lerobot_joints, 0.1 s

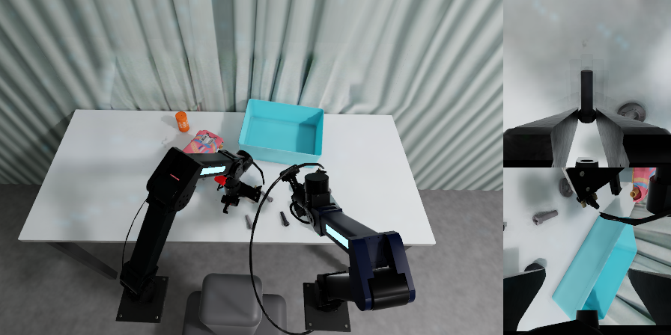R joints 11 77 25 14 -11 70, 332 -152 174, 71 34 -61, 46 43 78, 97. L joints -32 132 83 -41 4 72, 337 27 33, -2 -7 -100, 97 -26 -1, 21. Camera -142 -32 1003, 54 0 -84, 4 -100 2
{"right_j1.pos": 11.1, "right_j2.pos": 77.3, "right_j3.pos": 24.9, "right_j4.pos": 14.1, "right_j5.pos": -11.5, "right_j6.pos": 70.4, "right_grip.pos": 100, "left_j1.pos": -32.4, "left_j2.pos": 131.5, "left_j3.pos": 83.2, "left_j4.pos": -40.9, "left_j5.pos": 3.8, "left_j6.pos": 72.3, "left_grip.pos": 21}

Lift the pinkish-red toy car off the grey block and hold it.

{"right_j1.pos": 11.1, "right_j2.pos": 77.3, "right_j3.pos": 24.9, "right_j4.pos": 14.1, "right_j5.pos": -11.5, "right_j6.pos": 70.4, "right_grip.pos": 100, "left_j1.pos": -31.7, "left_j2.pos": 131.0, "left_j3.pos": 80.7, "left_j4.pos": -38.6, "left_j5.pos": 3.8, "left_j6.pos": 73.4, "left_grip.pos": 0}
